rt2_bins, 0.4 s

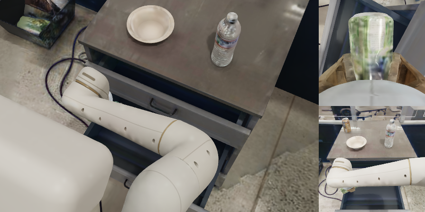R 453 125 -141, 26 4 -97, 90 36 26, 65. Camera 43 -254 917, 42 19 -89, 42 -91 0

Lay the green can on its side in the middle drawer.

0 128 130 92 140 148 111 172
